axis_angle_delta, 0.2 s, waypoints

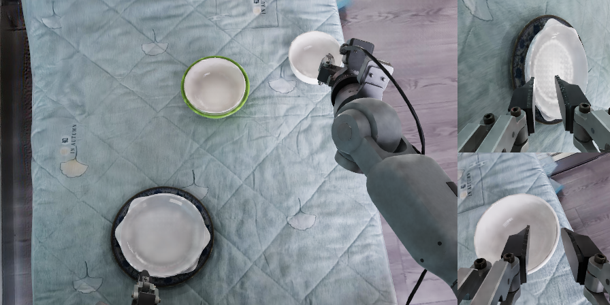R 730 -233 79, 71 -9 -69, -30 -93 -19, 33. L 371 147 83, 70 -1 -72, 67 -34 66, 19. Camera 153 34 1208, 35 -4 -94, -12 -99 0

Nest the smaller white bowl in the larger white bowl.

right position: 0.1 -0.5 -0.1; rotation: -0.43 -0.20 -0.88 0.4; gripper: 3.3
left position: 0.0 0.0 0.0; gripper: 2.0
